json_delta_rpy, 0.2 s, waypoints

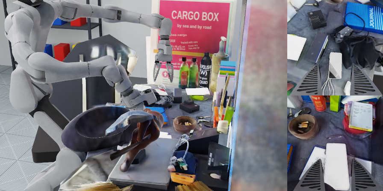R 650 -194 44, 48 14 -86, 28 -96 0, 90. L 560 380 98, 6 -36 -93, -87 -47 13, 96. Camera 976 -1603 836, -24 89 -38, 97 26 0

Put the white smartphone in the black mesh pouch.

{"right": {"position": {"x": -2.8, "y": 0.0, "z": -5.9}, "rotation": {"roll": 0.0, "pitch": 0.4, "yaw": 0.0}}, "left": {"position": {"x": -7.5, "y": 10.1, "z": -0.7}, "rotation": {"roll": 0.6, "pitch": 0.6, "yaw": -0.8}, "grip": 0.81}}
